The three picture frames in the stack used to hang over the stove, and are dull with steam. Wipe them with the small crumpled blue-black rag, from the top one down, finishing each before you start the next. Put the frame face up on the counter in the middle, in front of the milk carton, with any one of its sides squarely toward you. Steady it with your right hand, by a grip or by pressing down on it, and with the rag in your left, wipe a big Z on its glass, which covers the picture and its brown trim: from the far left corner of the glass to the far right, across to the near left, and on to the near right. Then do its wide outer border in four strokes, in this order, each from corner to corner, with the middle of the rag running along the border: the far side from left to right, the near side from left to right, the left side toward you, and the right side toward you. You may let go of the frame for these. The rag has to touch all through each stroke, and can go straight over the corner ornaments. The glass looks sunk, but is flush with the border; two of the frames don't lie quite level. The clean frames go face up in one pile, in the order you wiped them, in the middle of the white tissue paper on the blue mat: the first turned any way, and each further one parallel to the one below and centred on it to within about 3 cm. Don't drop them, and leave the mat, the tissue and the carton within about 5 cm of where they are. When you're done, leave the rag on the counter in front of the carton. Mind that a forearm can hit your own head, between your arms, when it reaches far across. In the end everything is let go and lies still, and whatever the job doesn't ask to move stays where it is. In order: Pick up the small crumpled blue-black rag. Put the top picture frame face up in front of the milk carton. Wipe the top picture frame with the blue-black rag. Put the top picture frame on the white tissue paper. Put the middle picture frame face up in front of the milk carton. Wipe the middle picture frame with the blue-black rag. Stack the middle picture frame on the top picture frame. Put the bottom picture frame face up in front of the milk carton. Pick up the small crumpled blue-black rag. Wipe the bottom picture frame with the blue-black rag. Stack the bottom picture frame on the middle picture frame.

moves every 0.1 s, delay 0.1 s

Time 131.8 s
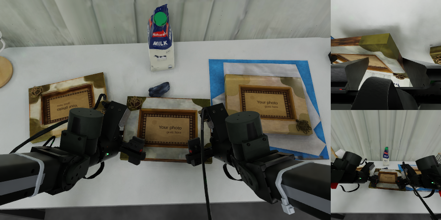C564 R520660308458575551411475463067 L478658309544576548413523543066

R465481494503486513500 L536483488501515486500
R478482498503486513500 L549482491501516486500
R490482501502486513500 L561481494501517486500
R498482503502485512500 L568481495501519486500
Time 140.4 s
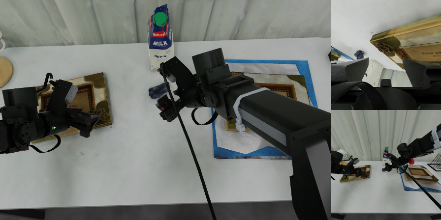C564 R495655334440573532433475431066 L444661326546571554412528539066

R465504506502498500500 L467501498500495500500
R466505505502498500500 L467501498500495500500
R466507504501498500500 L467501498500496501500
R466509504501499500500 L466502499500496501500
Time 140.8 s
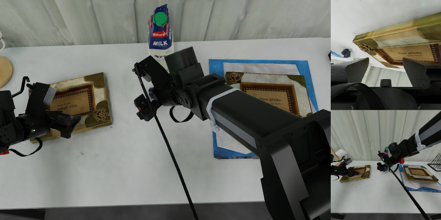C564 R482654335437571531436476427066 L432662326542571556410527533066

R467513504501499500500 L466503498499496500500
R467515503501499500500 L467504497499495500500
R470516503501499500500 L470503497499496500500
R475515503501499500500 L475502498499496500500
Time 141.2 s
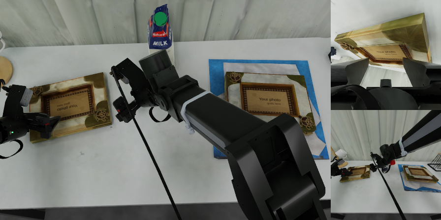C564 R469657336435570529440476424066 L418663326537572559407526527066

R480514503 L481502498
R490511503 L490502498
R492510503500501499500 L492502498500499500500
R492509503 L492501498
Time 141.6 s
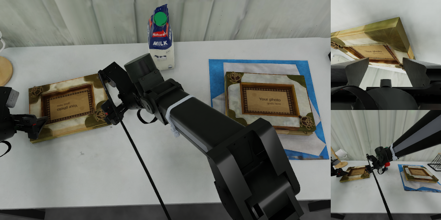C564 R462660336434569528442476422066 L411663325535572560406526523066

R491510502501500499500 L491501499500499500500
R491510501 L492501499
R493509502 L494501499499499499500
R494509502 L495501498
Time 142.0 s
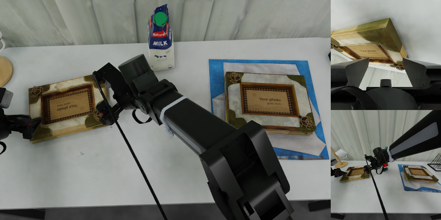C564 R458662336433569528443477421066 L407663325533572561406525522066

R494509502 L495501498499499499500
R494509502500501500500 L495501498
R497508501 L498501498
R499507501
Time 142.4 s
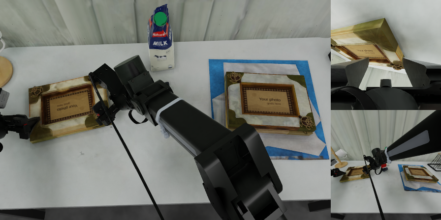C564 R456663336433569528444477421066 L405664325532572561405525520066

R500505501 L502501499
R500505501 L502501499
R500505501 L502500499
R500505501 L502500499
R500505501
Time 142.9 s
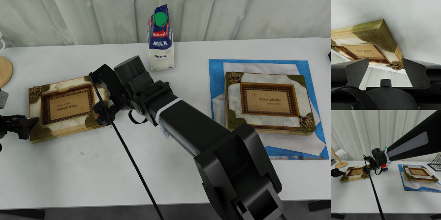C564 R456663337433569528443477421066 L405664325533572561406526520066

R500504501
hold
hold
R500498501
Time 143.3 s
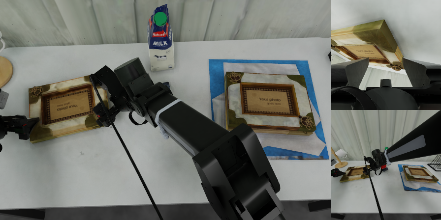C564 R456665336433569528443477421066 L405664325533572561406526520066

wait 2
R500506501 L500508500
R500514501501500500500 L500516500
R499518500 L500519500
R500519499 L500517501
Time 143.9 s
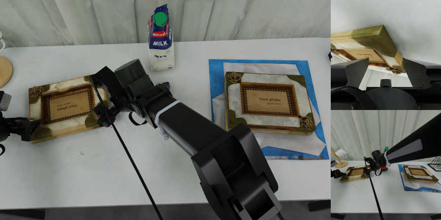C564 R456667337433569529443477421066 L405667324534573560406527520066

R497513498 L502511502
R494508498 L505507503
R493505498 L506505502500499501500
R494508496499500498500 L505505501
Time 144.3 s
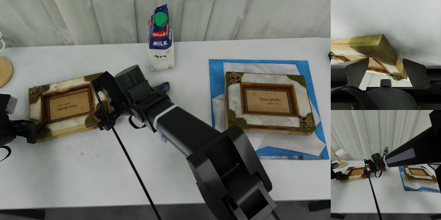C564 R454671337433568529443478421066 L407671325534572561406526522066

R497511495498500497500 L502507498498498502500
R500515494497501496500 L502510496496498503500
R497513490497499498500 L506509496496499501500
R493511487497497499500 L512507496497501499500
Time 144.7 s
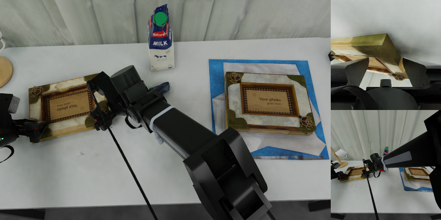C564 R452671337433568530442478421066 L409671326534571561406526521066

R486506482497494502500 L518504495498503496500
R480501478496491504500 L524501495499506493500
R475495475496488507500 L530497496500509490500
R468489470497485510500 L537493496501511487500
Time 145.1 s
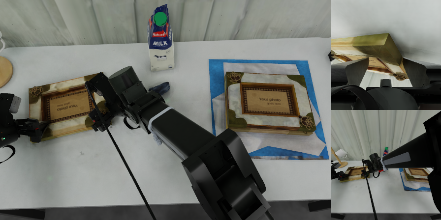C564 R451671336433568529443477421066 L409671326533571562406526521066

R468489470497485510500 L538493496502511487500
R467477472498485511500 L538483498504512487500
R465464473500485512500 L538472501505512487500
R465458473499485512500 L537466501505512487500
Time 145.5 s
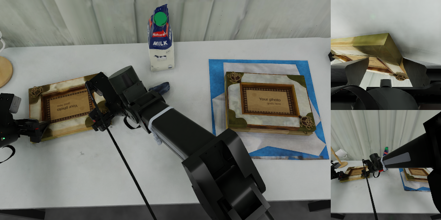C564 R451671336433568529443477421066 L409670325534572561406527521066

R464454474500485512500 L537465503506512487500
R465463473499485511500 L537474502505512487500
R465472472499485511500 L538482501504512487500
R465476472499485511500 L538486500504512487500
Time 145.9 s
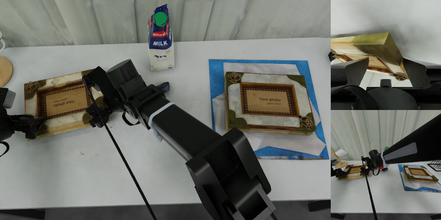C564 R451665336432568529443477421066 L409664326534572561406527521066

R465476473499485511500 L537486501505512487500
R465476473500485511500 L537485501505512487500
R465476473500485512500 L537485501505512487500
R465476473500485512500 L537485501505512487500
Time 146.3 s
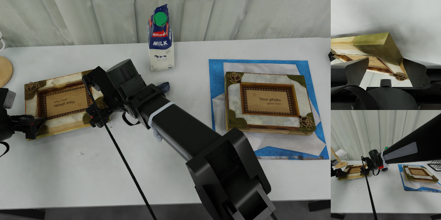C564 R451665336433568529443477421066 L409664325534572561406527521066

R465476473500485512500 L537485501505512487500
R464475473500485512500 L537485502505512487500
R464475473500485512500 L537485502506512487500
R477476469499487511500 L549485497506513487500
